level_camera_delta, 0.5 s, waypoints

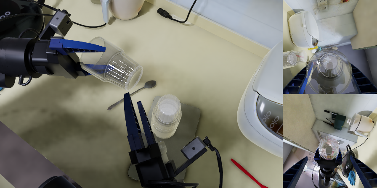R -16 426 189, -29 -22 93, 20 94 28, 101. L -80 411 286, 99 -9 -9, -10 -99 -14, 79. Camera 717, 0 89 45, 100 0 0

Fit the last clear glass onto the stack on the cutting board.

R481485565498500499501 L500500500500500500459
